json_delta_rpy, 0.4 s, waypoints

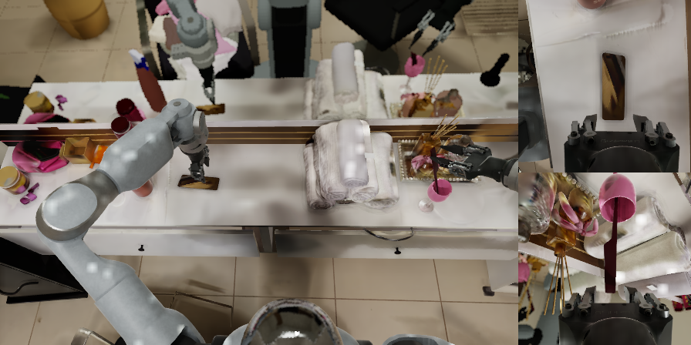R 512 -393 246, 59 59 -55, -70 71 1, 44. L 541 268 77, 0 0 -100, 99 -10 0, 58. Camera 5 2 1155, 45 8 -89, 3 -100 -7

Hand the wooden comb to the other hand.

{"right": {"position": {"x": -5.9, "y": -5.8, "z": 5.6}, "grip": 0.44}, "left": {"position": {"x": 0.1, "y": 0.1, "z": 0.1}, "rotation": {"roll": -0.1, "pitch": 0.0, "yaw": 0.1}, "grip": 0.58}}
